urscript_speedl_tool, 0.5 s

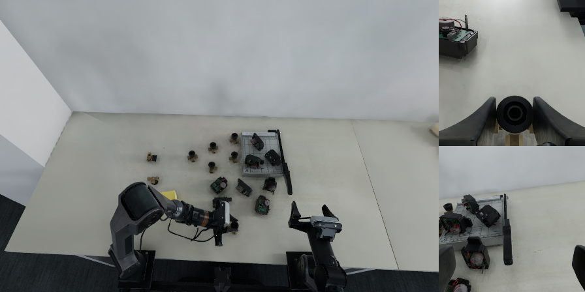R 302 787 262, 4 28 96, 99 13 -8, 99. L 55 922 236, 80 60 -2, -2 0 -100, 30. Camera 937, 0 84 54, 100 0 0

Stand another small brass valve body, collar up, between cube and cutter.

speedl(in_tool([0.000, 0.000, 0.000, 0.00, 0.00, 0.00]), a=5) # right
rq_move(0) # right
speedl(in_tool([-0.008, 0.000, 0.006, 0.00, 0.00, 0.00]), a=5) # left
rq_move(213) # left
